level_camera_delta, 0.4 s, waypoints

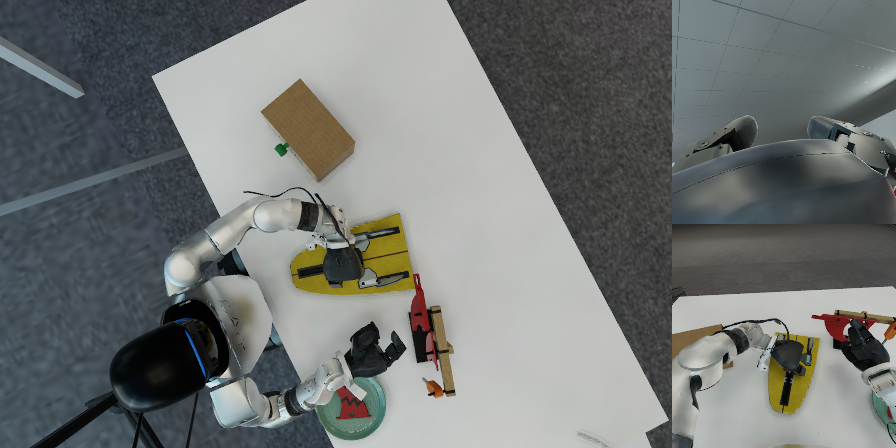R 98 834 -192, 25 -69 68, 96 28 -6, 40, tips -25 57 123, -25 111 123, -53 48 55. L 14 1014 -59, -1 100 -2, -17 -2 -99, 16, tips 23 70 120, 27 103 117, 58 47 55. Camera 1049, 0 100 4, 100 0 0

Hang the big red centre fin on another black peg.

R500501499500501500498m500500500 L500500500500500500518t501495501i500502500m500500500
